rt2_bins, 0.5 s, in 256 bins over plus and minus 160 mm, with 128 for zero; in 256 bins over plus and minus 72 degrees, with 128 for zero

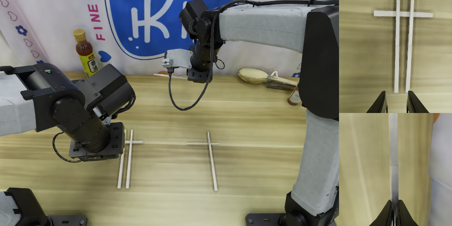R 410 -86 85, 34 6 -94, 94 -8 34, 6. L 148 130 94, 13 -10 -99, 4 -99 11, 21. Camera -82 6 555, 60 -2 -80, -1 -100 2

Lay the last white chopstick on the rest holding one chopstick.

0 39 122 126 135 149 72 255 138 188 153 137 138 129 185
